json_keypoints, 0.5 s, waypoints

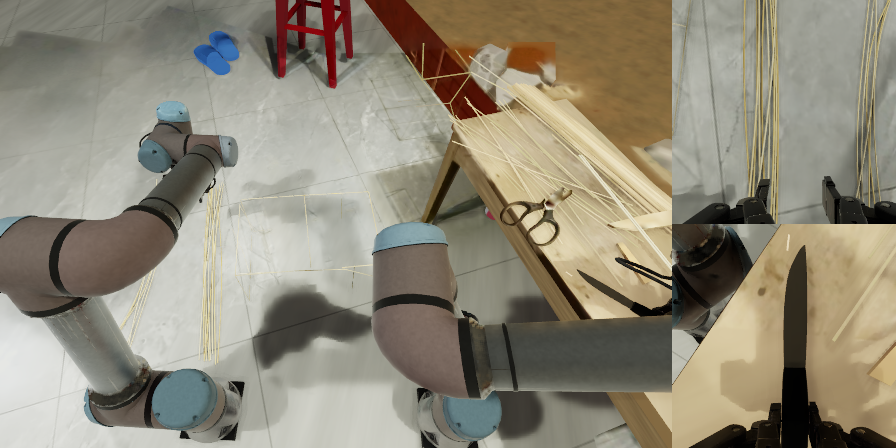R 121 -585 447, 0 0 -100, 77 -64 0, 24. L 576 458 168, -13 14 -98, -19 97 16, 45. Camera -98 -16 1043, 56 1 -83, 3 -100 0
{"right": {"points": [121.2, -584.8, 567.4, 104.2, -570.8, 447.4, 138.4, -598.9, 447.4]}, "left": {"points": [591.5, 441.0, 285.9, 569.3, 489.1, 173.4, 581.8, 426.1, 162.8]}}

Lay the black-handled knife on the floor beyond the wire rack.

{"right": {"points": [121.0, -584.9, 608.1, 113.2, -578.2, 488.1, 128.8, -591.0, 488.0]}, "left": {"points": [591.3, 441.0, 285.9, 569.3, 489.0, 173.4, 581.8, 426.2, 162.8]}}
